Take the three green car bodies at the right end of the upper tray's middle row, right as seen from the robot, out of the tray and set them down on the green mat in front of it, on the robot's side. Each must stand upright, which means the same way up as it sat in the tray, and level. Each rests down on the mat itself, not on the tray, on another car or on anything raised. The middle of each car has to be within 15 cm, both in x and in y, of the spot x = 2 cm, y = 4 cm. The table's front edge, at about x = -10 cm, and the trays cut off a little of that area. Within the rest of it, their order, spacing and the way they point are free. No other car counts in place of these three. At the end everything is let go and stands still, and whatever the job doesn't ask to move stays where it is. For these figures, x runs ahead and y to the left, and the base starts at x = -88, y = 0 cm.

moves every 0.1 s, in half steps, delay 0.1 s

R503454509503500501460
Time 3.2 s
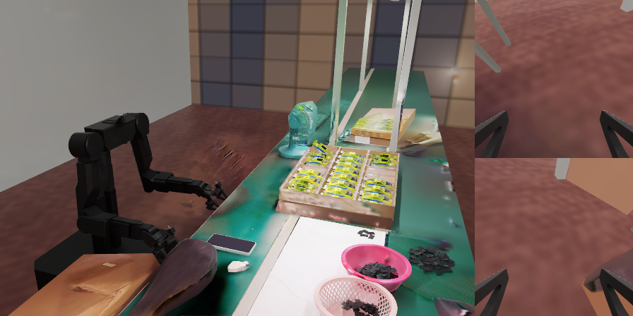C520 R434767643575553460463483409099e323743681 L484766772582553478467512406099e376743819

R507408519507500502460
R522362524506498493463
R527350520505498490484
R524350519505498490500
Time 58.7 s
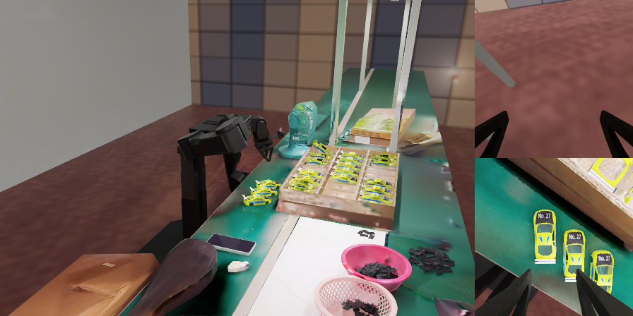C520 R535670700524597506525499403048e489615632 L610766767582553478466512407099e503743816

hold
hold
hold
hold
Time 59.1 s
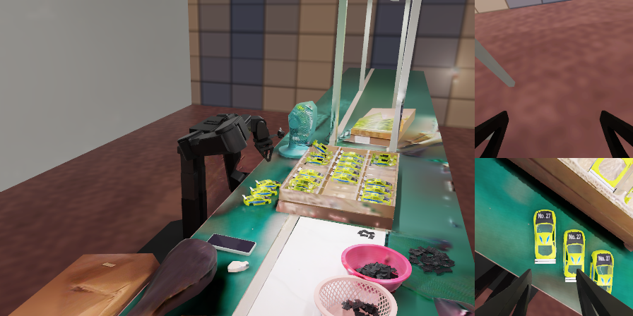C520 R535670700524597506525499403048e489615632 L610766767582553478466512407099e503743816

done
